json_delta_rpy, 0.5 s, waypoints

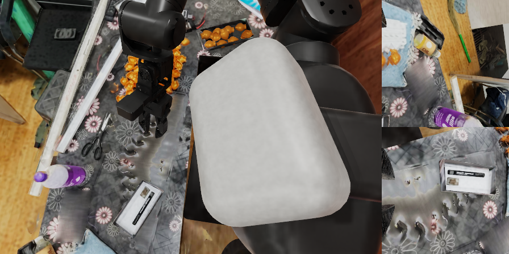R 306 -78 220, 12 49 -87, 93 -36 -7, 32. L 377 441 252, 75 -33 -57, -39 -92 1, 92. Camera 161 42 900, 3 -23 -97, -99 -14 0

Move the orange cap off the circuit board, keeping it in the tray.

{"right": {"position": {"x": 44.5, "y": -151.6, "z": -53.7}, "rotation": {"roll": -4.9, "pitch": 2.9, "yaw": -15.3}, "grip": 0.35}}
